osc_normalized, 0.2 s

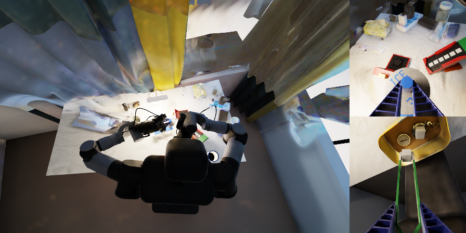R 140 -8 199, -47 21 -86, -40 -92 0, 35. L 361 52 183, 42 -76 -50, -87 -49 1, 18. Camera 42 21 1297, 30 0 -95, 3 -100 1

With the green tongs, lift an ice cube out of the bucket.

[0.000, 0.034, -0.016, 0.001, 0.003, 0.032, 1.00, 0.000, 0.000, 0.000, 0.000, 0.000, 0.000, 1.00]
